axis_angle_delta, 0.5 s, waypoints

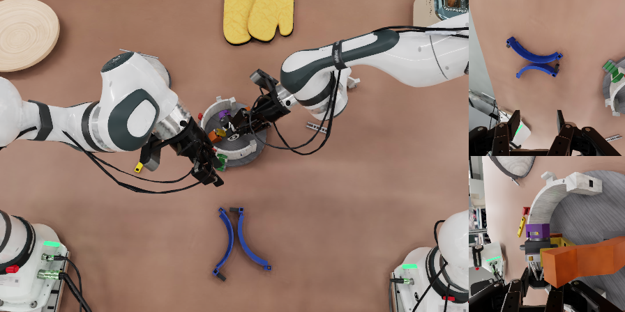R 339 7 91, -33 73 -59, 21 -56 -80, 33. L 172 32 217, -28 -50 -82, 91 12 -39, 56. Camera -143 -27 1090, 38 3 -92, 6 -100 0

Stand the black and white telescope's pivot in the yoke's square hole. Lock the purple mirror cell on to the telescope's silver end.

right position: -0.1 -0.5 -0.6; rotation: 0.14 -0.14 0.98 1.4; gripper: 0.0
left position: 0.0 0.0 0.0; rotation: 0.07 -0.96 -0.28 0.2; gripper: 5.6
